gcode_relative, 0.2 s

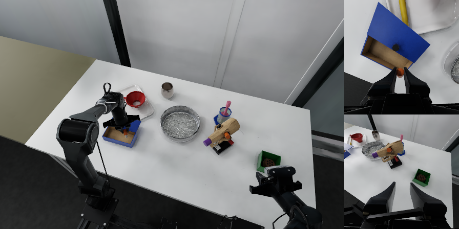R 225 -279 210, 70 31 -65, 41 -91 0, 33. L 292 334 88, -5 -3 -100, 56 -83 0, 17. Camera -109 -50 928, 55 19 -82, 33 -95 -1

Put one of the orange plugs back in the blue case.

T1 G91 G1 X0.0 Y0.0 Z0.0 A0.0 B0.0 C0.0 S33.5
T2 G91 G1 X-0.1 Y-0.4 Z-0.1 A-0.1 B0.1 C-0.3 S3.8
